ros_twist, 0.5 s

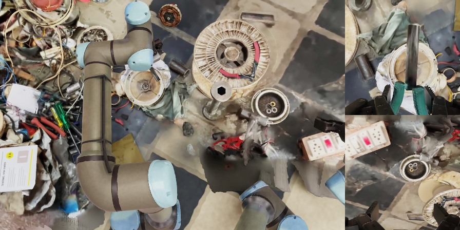R 372 -361 412, 47 1 -88, 0 100 1, 87. L 611 269 262, -4 3 -100, -58 81 5, 55. Camera 155 101 1280, 23 5 -97, 7 -100 -4

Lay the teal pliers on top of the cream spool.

right_twist: {linear: {x: 0.000, y: 0.000, z: 0.000}, angular: {x: 0.00, y: 0.00, z: 0.00}}
right_gripper: {position: 0.088}
left_twist: {linear: {x: 0.061, y: -0.257, z: 0.006}, angular: {x: -0.05, y: -0.04, z: -0.38}}
left_gripper: {position: 0.020}
